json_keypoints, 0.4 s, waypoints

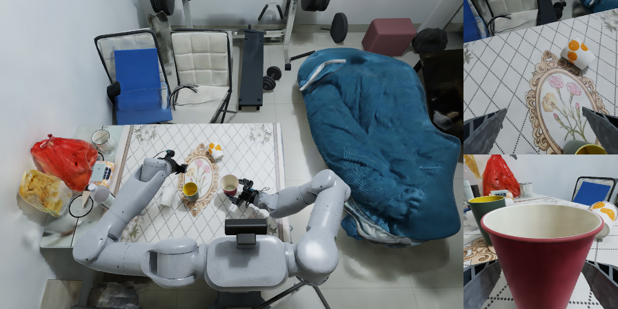R 389 45 70, 49 82 -29, 85 -52 -3, 76. L 456 289 194, 55 -16 -82, -28 -96 0, 83. Camera -103 35 1315, 48 0 -88, -1 -100 -1
{"right": {"points": [329.8, -53.3, 104.3, 348.1, 70.3, 70.8, 430.1, 20.0, 68.3]}, "left": {"points": [390.3, 308.3, 291.9, 442.0, 239.9, 193.5, 470.9, 338.3, 193.8]}}

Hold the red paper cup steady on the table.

{"right": {"points": [328.2, -53.8, 90.5, 348.9, 69.1, 61.1, 425.9, 23.3, 60.1]}}
